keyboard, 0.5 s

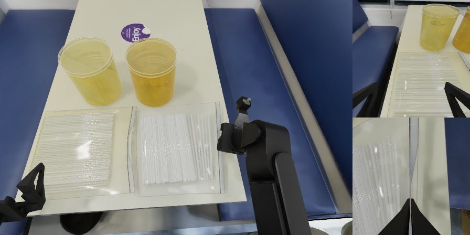R 146 503 207, -28 91 31, 95 31 -5, 2. L -320 414 98, -7 37 93, 100 -2 8, 99. Camera 547, 3 87 49, 100 -4 0

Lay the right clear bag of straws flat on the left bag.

R> d3 r22 s4 j6 x2
